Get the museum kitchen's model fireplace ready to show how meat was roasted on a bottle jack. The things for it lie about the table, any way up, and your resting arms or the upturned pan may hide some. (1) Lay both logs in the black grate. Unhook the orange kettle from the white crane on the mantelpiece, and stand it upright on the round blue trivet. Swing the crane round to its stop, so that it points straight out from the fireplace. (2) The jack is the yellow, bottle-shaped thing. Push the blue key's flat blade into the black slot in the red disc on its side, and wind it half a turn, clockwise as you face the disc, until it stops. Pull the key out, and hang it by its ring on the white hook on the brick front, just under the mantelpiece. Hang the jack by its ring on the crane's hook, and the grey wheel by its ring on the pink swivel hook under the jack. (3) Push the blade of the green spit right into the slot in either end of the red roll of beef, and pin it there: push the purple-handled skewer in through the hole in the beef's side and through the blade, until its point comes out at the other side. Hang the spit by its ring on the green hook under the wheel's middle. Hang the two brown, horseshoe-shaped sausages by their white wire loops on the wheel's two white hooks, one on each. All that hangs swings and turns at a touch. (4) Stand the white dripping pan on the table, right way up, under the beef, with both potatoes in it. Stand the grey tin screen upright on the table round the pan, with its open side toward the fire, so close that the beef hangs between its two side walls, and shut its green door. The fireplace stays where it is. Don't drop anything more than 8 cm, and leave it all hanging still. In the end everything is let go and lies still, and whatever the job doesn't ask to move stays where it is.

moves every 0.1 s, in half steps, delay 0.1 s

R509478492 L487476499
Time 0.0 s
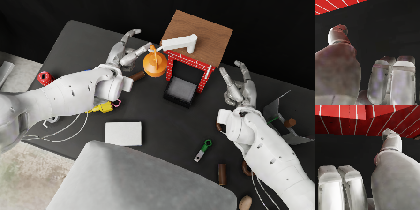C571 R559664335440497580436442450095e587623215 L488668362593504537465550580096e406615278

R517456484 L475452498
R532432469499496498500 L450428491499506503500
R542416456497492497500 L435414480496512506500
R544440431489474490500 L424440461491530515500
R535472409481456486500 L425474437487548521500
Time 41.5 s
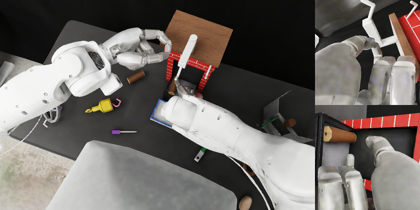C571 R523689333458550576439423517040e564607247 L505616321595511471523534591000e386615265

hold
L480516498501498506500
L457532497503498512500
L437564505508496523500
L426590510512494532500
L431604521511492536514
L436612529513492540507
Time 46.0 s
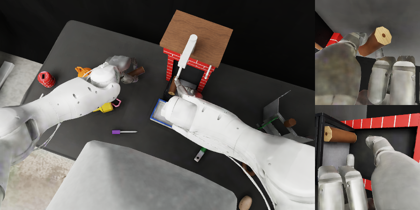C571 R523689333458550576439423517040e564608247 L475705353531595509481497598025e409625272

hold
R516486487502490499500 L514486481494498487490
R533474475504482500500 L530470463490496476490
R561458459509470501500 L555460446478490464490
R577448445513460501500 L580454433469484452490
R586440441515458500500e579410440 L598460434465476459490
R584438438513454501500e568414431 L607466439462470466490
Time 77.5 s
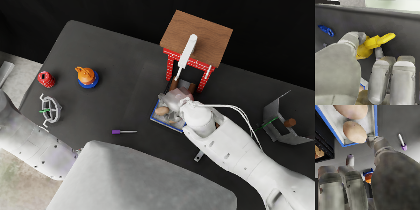C571 R504698311479598508517511402042e574625230 L464711263540585465479545587030e405598283

hold
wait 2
L491482508
L481462517
L481460521
L484466518
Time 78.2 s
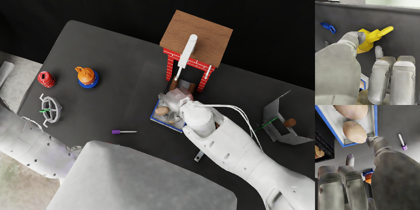C571 R504698311479598508517511402042e574625230 L462706265540585465479545587030e402594283

L491482508
L497494503
hold
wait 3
L508488499506512498500
L514478498511522495500
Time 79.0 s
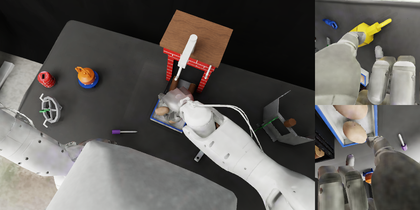C571 R504698311479598508517511402042e574625230 L460703267540585466479545587031e399590282

L537476495519536494500
L556476489524548494500
L571482483525554492500
L579490481527556491500
L590502477527556493500
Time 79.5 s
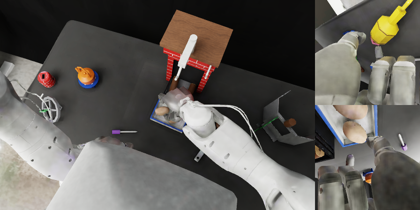C571 R504698311479598508517511402042e574625230 L474697264532589468520526594031e416586287

L599510473527556493500e598520506
L604518468525554492500e584532497
L602524469525550492500
L588526471519540494500
L572524476514530496500e532540488
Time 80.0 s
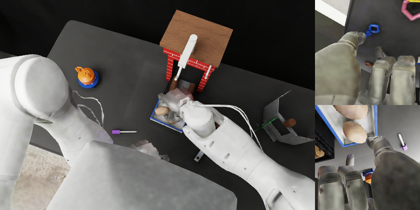C571 R504698311479598508517511402042e574625230 L500701258525594477564502577031e441591288

L549520483509520496500e499540494
L531518491506510498500
L515508494
L505502496e494506501
Le490506502
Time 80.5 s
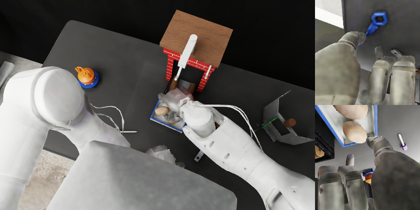C571 R504698311479598508517511402042e574625230 L510704255524595480574495567031e445598286

hold
hold
hold
L505520496
L511542491
L512546486
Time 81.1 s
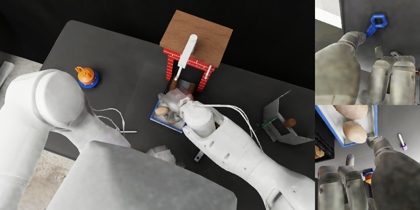C571 R504698311479598508517511402042e574625230 L511708255524595480574495567031e445601286

L510540487e479554487
L506526489498500501483e468544492
L498518494499498503483
L502506499500500500477
L500500500500500500486
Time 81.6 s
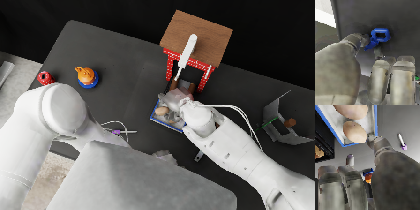C571 R504698311479598508517511402042e574625230 L513715253524595480574496567015e443610283

L500500500500500500494
L500500500500500500494
L500500500500500500494
L500480500
L500460500
L500472504e482486508
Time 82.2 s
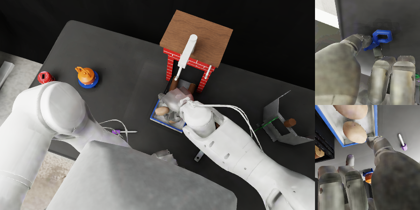C571 R504698311479598508517511402042e574625230 L513712252524595479574496567009e442609284

L499492503e484502503
hold
hold
hold
L486492519500496500494
L475482539500492500494
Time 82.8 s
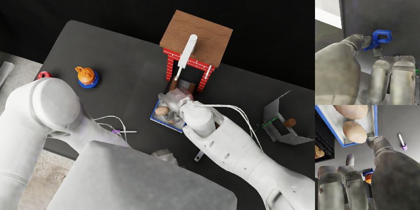C571 R504698311479598508517511402042e574625230 L513710253524595480574496567009e440607285

L461476571499486498494
L450474596499482498494
L443478610502478499494
L441482610502478499494
L438488609502478499494
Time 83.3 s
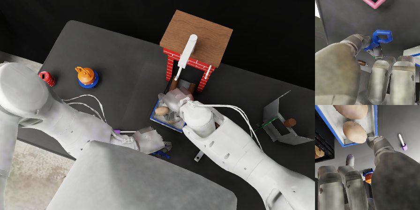C571 R504698311479598508517511402042e574625230 L500704275527595484563495578009e425598287

L436494610502476499494
L435502606502476499494
L436508599504476498494
L442512584502478499494
L451516564503482501494
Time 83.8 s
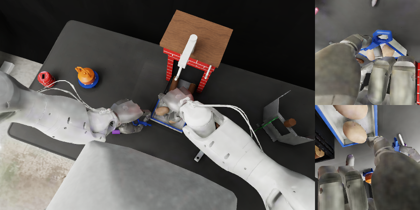C571 R504698311479598508517511402042e574625230 L483704302531595492545493589009e412595286

L466518543503488501494
L479518527500492500494
L490510513
L499502503
hold
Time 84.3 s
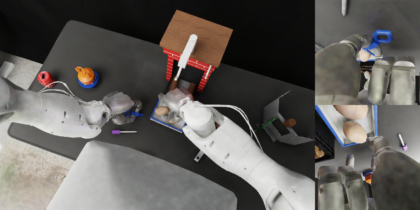C571 R504698311479598508517511402042e574625230 L476708311530595495537493593009e409598285

hold
L500516500
L500532500499498498494
L501528497
L501518497
L502514499
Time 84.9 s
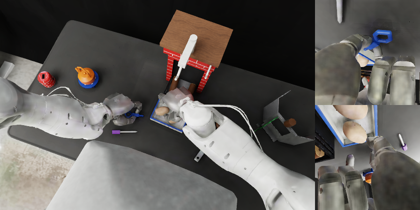C571 R504698311479598508517511402042e574625230 L476712311531595495536493593009e411602284

L502514499
L502508499
Le492506497
Le492504497
hold
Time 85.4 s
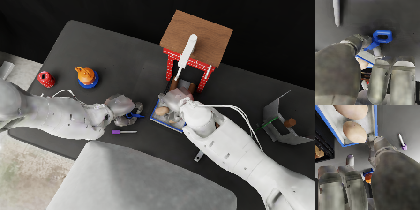C571 R504698311479598508517511402042e574625230 L477715311531595495536493593009e411604284

hold
hold
L501498502502500499521
L500498500500500500521
L500500500500502500514
hold
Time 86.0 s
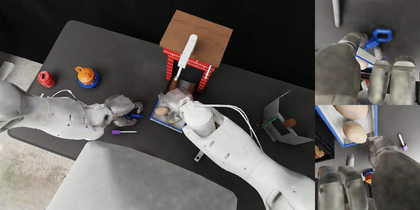C571 R504698311479598508517511402042e574625230 L476715311531595496536492593023e410604284

hold
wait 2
L492478501
L484454503
L482454510
L486462508
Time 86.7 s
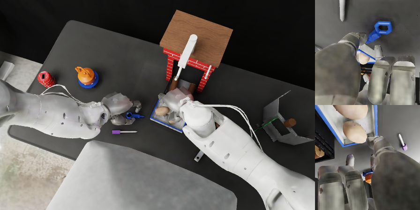C571 R504698311479598508517511402042e574625230 L475709311532595495537492593024e408600284

L493480503
L497494503
hold
hold
R489494479
R477488457498498501500
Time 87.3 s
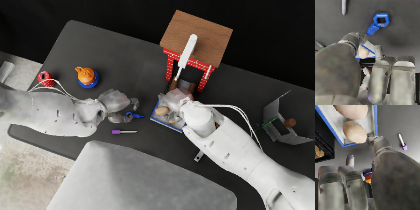C571 R503697310479598508517512402042e575625230 L473705312532595496537492593024e405596284

R465490428495496504500
R452490409493496505500
R445496397492494508513
R442498394492494508513
R442502396492494508519
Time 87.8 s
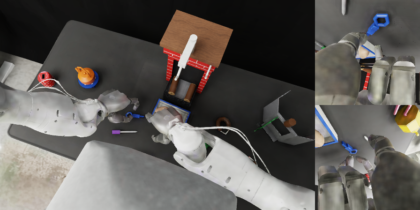C571 R491694288474597502521508403050e579627223 L473705312531595496537492593024e405596284

R445506402491494510513
R454512418492496512506
R460516432493496509500
R474522459494498507500
R486524482498498505500
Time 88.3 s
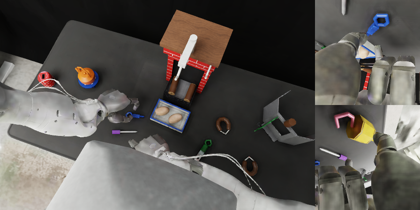C571 R479697266466594494525503403065e579632217 L473705312531595496537492593024e405596284

R494514492
R498504496
hold
hold
R493516499
R488534497
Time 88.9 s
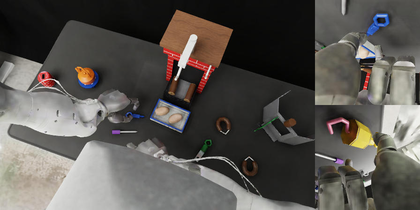C571 R477700265464593493525503403065e578634217 L473705312531595496537492593024e405596284

R485536496
R486534497
R488528497
R491520495
R495514498500502500482
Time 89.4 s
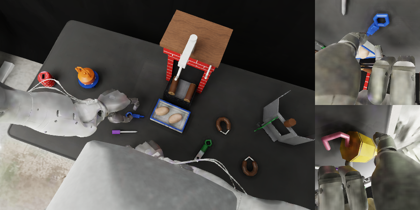C571 R474708264464593493525503403065e573637217 L473705312531595496537492593024e405596284

R496508500500502500482
R498504501500500500460
R500500500500500500460e499506492
R500500500500500500460e501506491
R500500500500500500460
